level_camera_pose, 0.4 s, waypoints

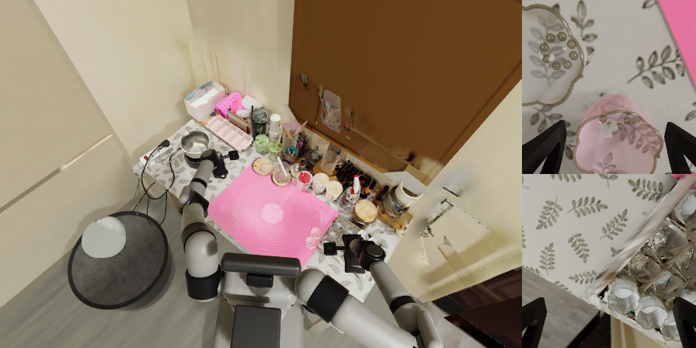R 332 1122 328, -1 100 -1, 6 1 100, 90. L -179 1274 797, 19 98 8, 34 1 -94, 69. Camera 1305, 1 85 52, 100 -1 0
R583780332499600499506501600090 L455818449519598508534501406069

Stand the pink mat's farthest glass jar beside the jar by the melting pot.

R583780332499600500506501600089 L456810449519598508534501406070
